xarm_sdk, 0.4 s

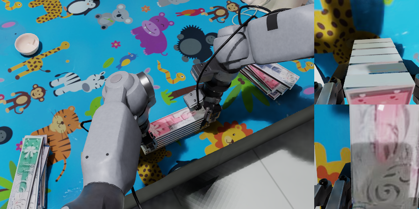R 519 -142 19, 0 21 -98, 100 0 0, 49. L 520 14 19, 1 -21 -98, 100 0 1, 49. Camera 100 200 1015, 45 -23 -86, -45 -89 0
right.set_servo_cartesian([518.9, -141.8, 18.8, -179.9, -11.8, 89.9])
right.set_gripper_position(414)
left.set_servo_cartesian([520.2, 13.8, 19.1, 179.6, 11.9, 90.2])
left.set_gripper_position(415)

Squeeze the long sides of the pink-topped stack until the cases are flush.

right.set_servo_cartesian([518.8, -148.7, 19.2, -180.3, -13.4, 90.6])
right.set_gripper_position(593)
left.set_servo_cartesian([518.8, 24.0, 19.2, 179.6, 13.1, 90.0])
left.set_gripper_position(597)
